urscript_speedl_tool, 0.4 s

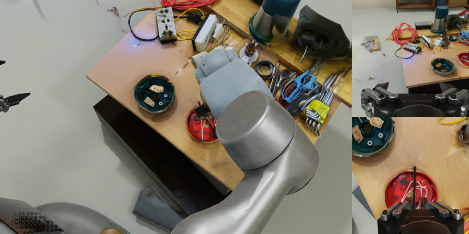R 93 1071 400, 1 100 0, 89 -1 45, 14. L -364 865 430, 61 58 53, 65 2 -76, 104. Camera 1098, 0 93 36, 100 0 0

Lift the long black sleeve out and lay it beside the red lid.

speedl(in_tool([0.000, 0.001, 0.015, 0.00, 0.00, 0.00]), a=5) # right
rq_move(218) # right
speedl(in_tool([0.000, 0.000, 0.000, 0.00, 0.00, 0.00]), a=5) # left
rq_move(0) # left
